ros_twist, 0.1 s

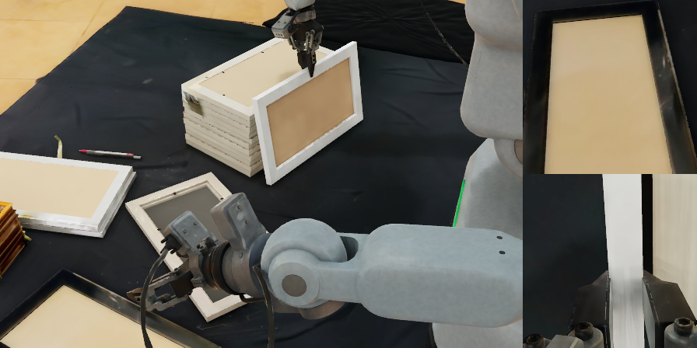R 420 -379 201, -19 8 -98, 92 -34 -21, 15. L 432 342 231, 81 -19 -55, -25 -97 -4, 101. Camera 62 885 893, 28 -75 -60, -94 -35 0

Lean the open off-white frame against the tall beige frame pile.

right_twist: {linear: {x: -0.006, y: -0.007, z: -0.008}, angular: {x: 0.00, y: 0.00, z: 0.00}}
right_gripper: {position: 0.000}
left_twist: {linear: {x: 0.000, y: 0.000, z: 0.000}, angular: {x: 0.00, y: 0.00, z: 0.00}}
left_gripper: {position: 0.097}
